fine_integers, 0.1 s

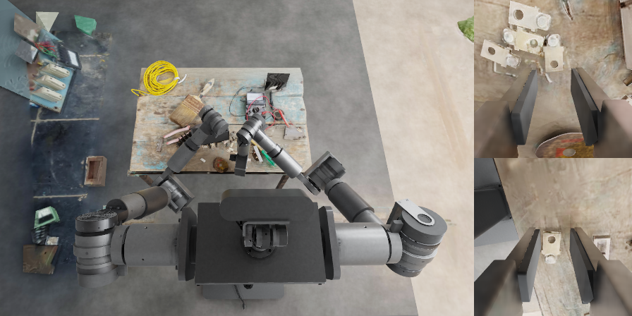R 368 16 20, 0 -1 -100, 98 -17 0, 19. L 460 149 27, 0 -1 -100, 21 -98 1, 22. Camera -43 55 1203, 35 -1 -94, 0 -100 1
36794,1592,1978,23998,20157,-95,1924,45992,14948,2715,31128,3368,8,2155

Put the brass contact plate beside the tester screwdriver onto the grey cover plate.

36787,1575,1665,23941,20240,-143,1850,46002,14933,2729,31124,3370,12,2140
